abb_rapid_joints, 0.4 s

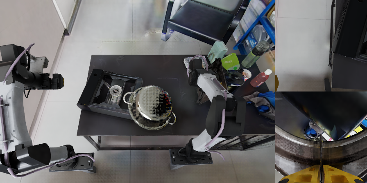R joints -4 93 64 -45 60 -57, 312 -464 181, 9 -87 -48, 65 -32 69, 2. L joints 14 77 97 -83 7 11, 275 348 314, 46 0 -89, 2 -100 1, 94. Camera -124 -13 889, 51 -3 -86, -5 -100 1
T_ROB_R: MoveAbsJ [-3.8,92.6,64.5,-45.4,60.4,-56.8], vmax, fine, tool0;
T_ROB_R: g_MoveTo 2.3;
T_ROB_L: MoveAbsJ [13.7,77.2,96.8,-83.1,6.7,11.3], vmax, fine, tool0;
T_ROB_L: g_MoveTo 94.0;

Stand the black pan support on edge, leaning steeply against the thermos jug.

T_ROB_R: MoveAbsJ [-4.7,90.9,62.3,-39.7,66.3,-64.4], vmax, fine, tool0;
T_ROB_R: g_MoveTo 0.0;
